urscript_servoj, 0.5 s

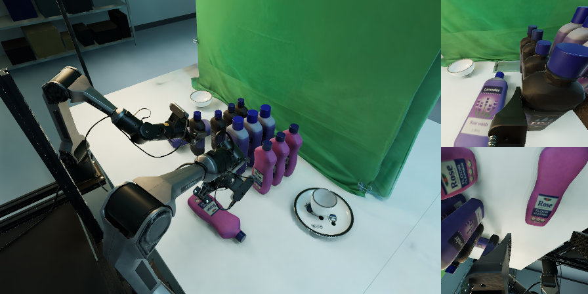R joints 13 90 -64 22 57 77, 282 -138 144, 5 41 -91, -95 -25 -17, 99. L joints -46 97 -47 -72 -45 49, 394 106 149, 92 1 -38, -1 -100 -4, 72. Camera -8 -550 771, 45 58 -68, 79 -61 0
servoj([0.2328, 1.5643, -1.1138, 0.3762, 0.9922, 1.3509]) # right
rq_move(0) # right
servoj([-0.7948, 1.6861, -0.8283, -1.2619, -0.7851, 0.8497]) # left
rq_move(70) # left

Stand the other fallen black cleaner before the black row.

servoj([0.2040, 1.6319, -1.0398, 0.2884, 0.9612, 1.4405]) # right
servoj([-0.7979, 1.6837, -0.8802, -1.2707, -0.8016, 0.8487]) # left
rq_move(176) # left
